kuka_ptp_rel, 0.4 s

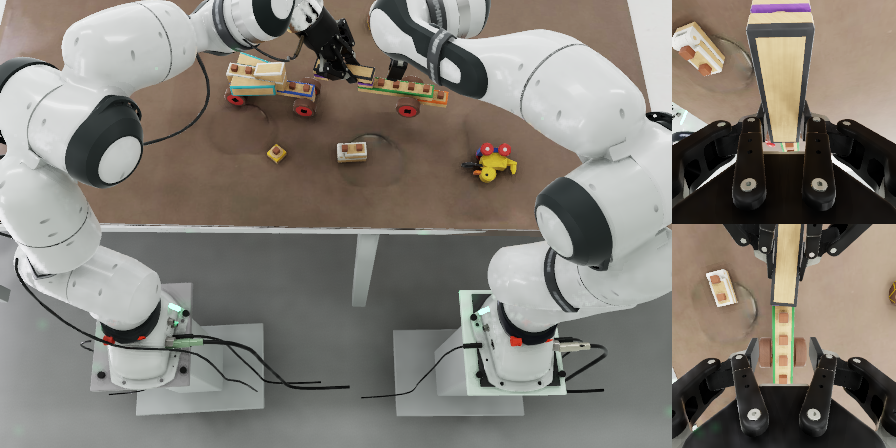R joints -3 -11 30 -124 12 119 -58, 447 -132 186, 3 12 -99, 99 -17 1, 56. L joints -25 11 -15 -111 -38 127 -87, 465 -50 139, -15 -55 -82, 96 -27 0, 32. Camera -275 -21 1153, 36 0 -93, 1 -100 0

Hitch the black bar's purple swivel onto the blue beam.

R: PTP_REL {A1 0.08, A2 0.00, A3 0.00, A4 0.00, A5 0.00, A6 0.00, A7 0.00}
R: GRIP(56.4)
L: PTP_REL {A1 0.37, A2 -2.04, A3 0.21, A4 -3.55, A5 0.35, A6 3.09, A7 -1.43}
L: GRIP(0.0)
